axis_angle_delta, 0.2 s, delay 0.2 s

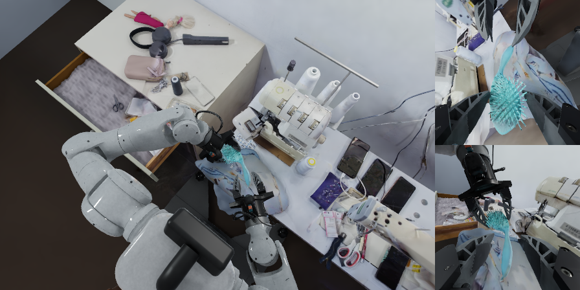R 291 14 133, 64 72 -28, 77 -59 24, 49. L 331 107 108, 23 -59 -78, -83 30 -48, 59. Camera 94 -16 1044, 24 19 -95, 62 -78 0

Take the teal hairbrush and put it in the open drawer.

right position: -1.8 -4.2 2.5; rotation: 0.77 0.19 0.60 14.7; gripper: 5.0
left rotation: -0.99 0.00 -0.17 0.1; gripper: 1.8
